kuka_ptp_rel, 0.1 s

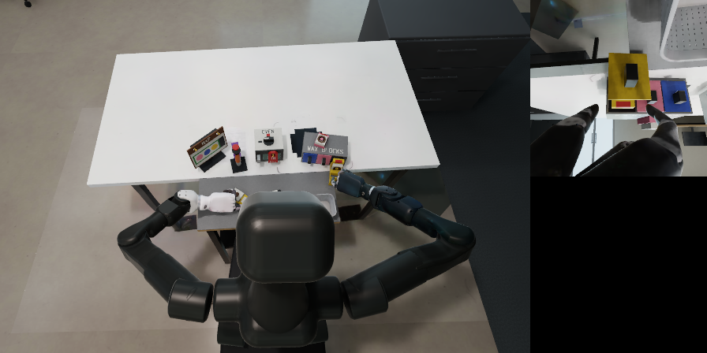R joints -51 -74 76 -11 -77 -1 -16, 454 -276 94, 74 -6 -67, 9 100 1, 55, tips 1 86 170, 0 156 180, -12 94 122, -29 102 125, -46 106 121. L joints -43 48 -65 12 109 -8 51, 423 147 13, 73 -37 -58, -48 -87 -4, 72, tips -4 90 160, -4 181 158, 11 110 106, 31 106 108, 49 108 108. Camera -92 20 1174, 46 0 -89, -2 -100 -1

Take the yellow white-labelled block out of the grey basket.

R: GRIP(60.1)
L: PTP_REL {A1 0.01, A2 0.04, A3 0.00, A4 -0.06, A5 -0.01, A6 -0.01, A7 -0.03}
L: GRIP(77.3)
